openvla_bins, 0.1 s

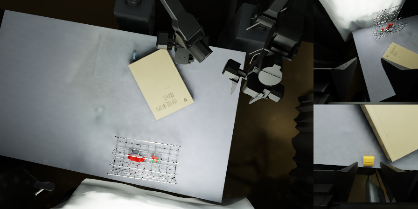R 92 -222 1210, -1 4 100, -100 -9 -1, 56. L 268 -28 999, -28 64 72, -88 -46 7, 60. Camera 1239, 1 -5 -100

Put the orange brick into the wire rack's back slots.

128 128 133 128 128 128 167 128 128 128 128 128 128 177
